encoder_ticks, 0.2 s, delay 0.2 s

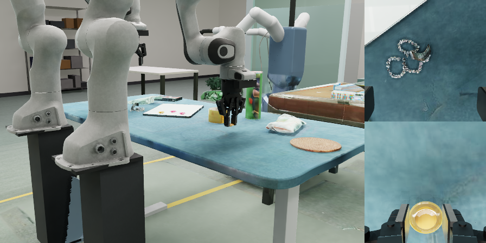R joints -4 15 0 -142 1 157 41, 476 -289 46, 0 1 -100, -100 3 0, 27. L joints 6 -17 0 -146 0 130 52, 422 290 227, 0 0 -100, -100 3 0, 85. Camera -483 -1158 326, 63 75 -22, 77 -64 0
2004,2216,2043,435,2062,3832,2512,27,2117,1858,2042,381,2049,3525,2637,85

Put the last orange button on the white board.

2058,2192,2057,420,2049,3823,2591,0,2117,1858,2042,381,2049,3525,2637,85
